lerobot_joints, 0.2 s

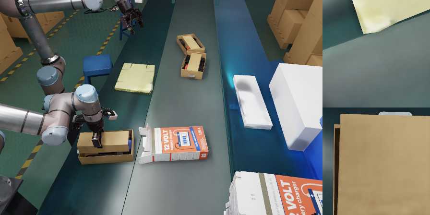R joints 108 -83 115 -122 -90 7, 418 -27 117, -1 0 -100, -21 98 0, 78. L joints 107 -95 93 -112 -107 34, 509 512 423, 47 -17 -87, 35 94 0, 87. Camera 789 -594 961, -10 70 -71, 99 14 0
{"right_j1.pos": 107.9, "right_j2.pos": -82.6, "right_j3.pos": 115.0, "right_j4.pos": -121.7, "right_j5.pos": -89.6, "right_j6.pos": 6.9, "right_grip.pos": 89, "left_j1.pos": 106.7, "left_j2.pos": -95.4, "left_j3.pos": 93.2, "left_j4.pos": -112.0, "left_j5.pos": -107.2, "left_j6.pos": 33.7, "left_grip.pos": 100}

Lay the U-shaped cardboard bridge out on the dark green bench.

{"right_j1.pos": 101.1, "right_j2.pos": -90.8, "right_j3.pos": 116.2, "right_j4.pos": -115.1, "right_j5.pos": -89.8, "right_j6.pos": -0.5, "right_grip.pos": 43, "left_j1.pos": 106.7, "left_j2.pos": -95.4, "left_j3.pos": 93.2, "left_j4.pos": -112.0, "left_j5.pos": -107.2, "left_j6.pos": 33.7, "left_grip.pos": 100}
